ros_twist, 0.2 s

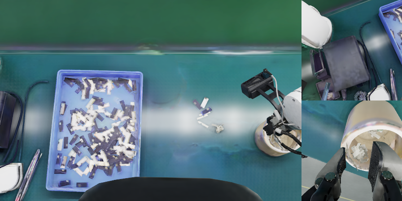R 342 -310 131, 1 0 -100, 51 -86 1, 29. L 354 449 293, 76 -31 -57, -37 -93 2, 120. Camera 181 0 984, 26 0 -97, 0 -100 0

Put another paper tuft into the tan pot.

right_twist: {linear: {x: -0.039, y: -0.136, z: -0.078}, angular: {x: 0.00, y: 0.00, z: -0.01}}
right_gripper: {position: 0.000}
left_twist: {linear: {x: 0.000, y: 0.000, z: 0.000}, angular: {x: 0.00, y: 0.00, z: 0.00}}
left_gripper: {position: 0.120}
